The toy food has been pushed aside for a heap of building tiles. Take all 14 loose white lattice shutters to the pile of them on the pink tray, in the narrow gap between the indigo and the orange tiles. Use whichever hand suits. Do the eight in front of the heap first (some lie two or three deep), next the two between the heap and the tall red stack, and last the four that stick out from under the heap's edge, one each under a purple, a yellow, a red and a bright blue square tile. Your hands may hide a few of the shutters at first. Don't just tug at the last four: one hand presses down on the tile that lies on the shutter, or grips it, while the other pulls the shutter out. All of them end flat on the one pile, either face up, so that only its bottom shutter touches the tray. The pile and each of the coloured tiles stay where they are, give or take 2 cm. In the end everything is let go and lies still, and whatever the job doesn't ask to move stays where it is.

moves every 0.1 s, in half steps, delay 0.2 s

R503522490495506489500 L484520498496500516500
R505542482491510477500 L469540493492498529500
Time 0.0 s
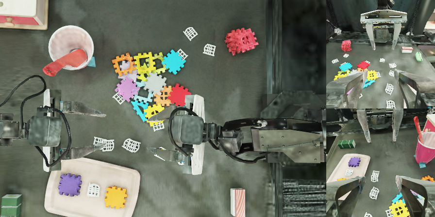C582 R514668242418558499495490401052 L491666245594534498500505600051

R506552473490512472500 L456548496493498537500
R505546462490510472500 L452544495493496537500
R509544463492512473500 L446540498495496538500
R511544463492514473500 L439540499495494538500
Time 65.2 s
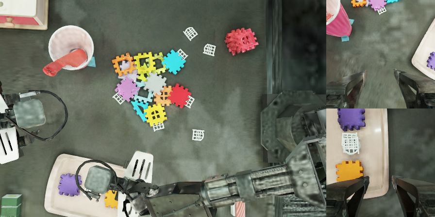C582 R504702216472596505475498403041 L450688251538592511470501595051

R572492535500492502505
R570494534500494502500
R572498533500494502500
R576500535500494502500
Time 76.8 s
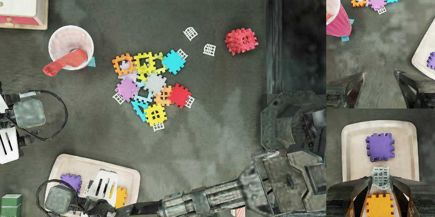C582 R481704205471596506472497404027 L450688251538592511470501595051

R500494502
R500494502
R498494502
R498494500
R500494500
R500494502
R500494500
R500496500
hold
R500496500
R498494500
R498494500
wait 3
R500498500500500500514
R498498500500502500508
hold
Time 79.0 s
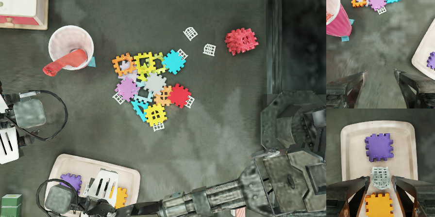C582 R481704205471596506471497404036 L450688251538592511470501595051

R509484507500506500500
R516466518500512500500
R535468539500520500500
R550488560500526498500
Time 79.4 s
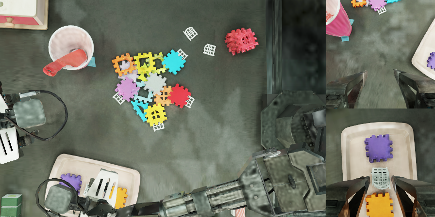C582 R482701205471595507468497405036 L450688251538592511470501595051

R556500571500530498500
R555506579502532498500
R557510581503530496500
R558512577501528496500
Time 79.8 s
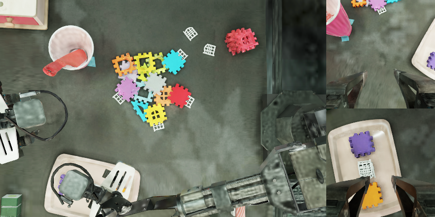C582 R490698214472595511452496412036 L450688251538592511470501595051

R560514577501530496500
R562516578501532496500
R562516578503530496500
R562516578503530496500
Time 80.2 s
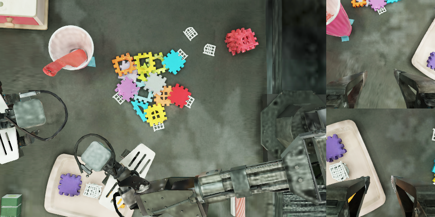C582 R500698227475595517435496424036 L450688251538592511470501595051

R564516578501530496500
R564518578501530496500
R564518576501530496500
R566520574501530494500
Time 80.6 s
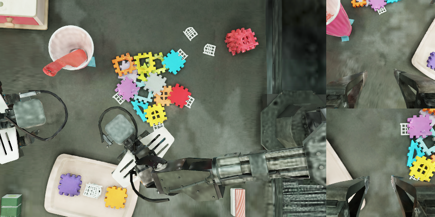C582 R508698237477595520424495435036 L450688251538592511470501595051

R566520574501530494500
R568520574501530494505
R568522574501532494505
R568522573501532494500
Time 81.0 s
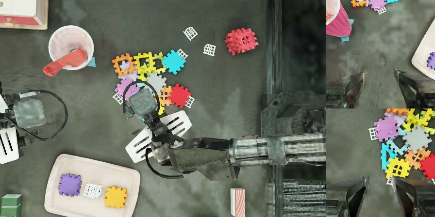C582 R516698249481595524413495450037 L450688251538592511470501595051

R568522574501530494500
R570522573501530492500
R571522571501530492500
R573524571499532492500
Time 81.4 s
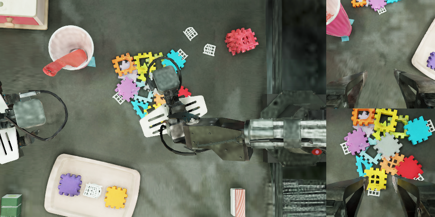C582 R525699261485595527406494467040 L450688251538592511470501595051

R573524571499530492500
R573524569499532492500
R573524569499532492500
R573524567499530492500
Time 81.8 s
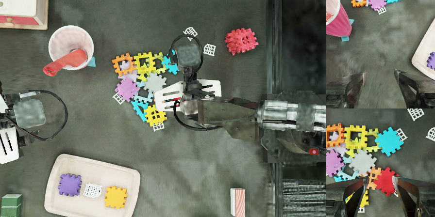C582 R535699273490595529401494485040 L450688251538592511470501595051

R575524565499530492500
R576524563497532493500
R570524559497530493500
R565524552497526492500
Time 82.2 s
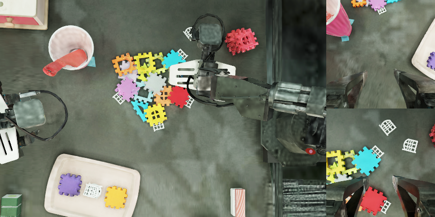C582 R545700287496595531400494505040 L450688251538592511470501595051

R557524539497522492500
R548530529497516492500
R541534522497512493500
R538536516495510491500
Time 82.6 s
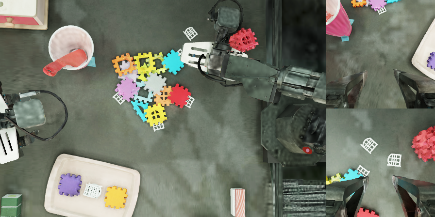C582 R551700294499595531402494516040 L450688251538592511470501595051

R537538511495510491500
R535540507495508489500
R535540507494506489500
R536540505494506489500
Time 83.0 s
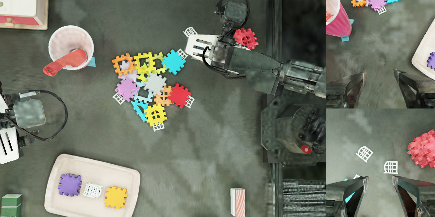C582 R553701298500595532403492521040 L450688251538592511470501595051

R536538505494508489500
R532538501494506489500
R531534498494504489500
R527532496495502491500
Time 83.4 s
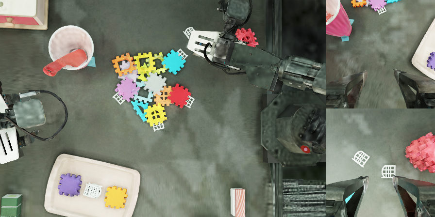C582 R554703299501595531403493524040 L450688251538592511470501595051

R525530494495502491500
R525530492495502489500
R525528494494502489500
R525528494494502489500
